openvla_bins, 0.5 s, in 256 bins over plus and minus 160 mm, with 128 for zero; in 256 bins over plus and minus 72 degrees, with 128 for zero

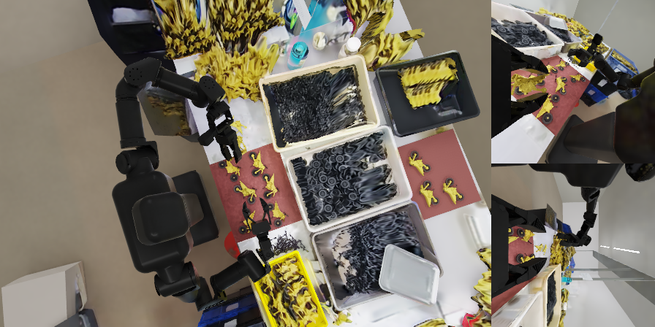R 30 160 1345, -28 -96 -1, 96 -28 3, 61. L -52 -18 1362, 25 79 55, -75 -21 63, 46. Camera 1511, 0 -9 -100

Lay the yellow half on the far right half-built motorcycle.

127 125 127 129 128 127 163 144 152 115 104 113 116 89
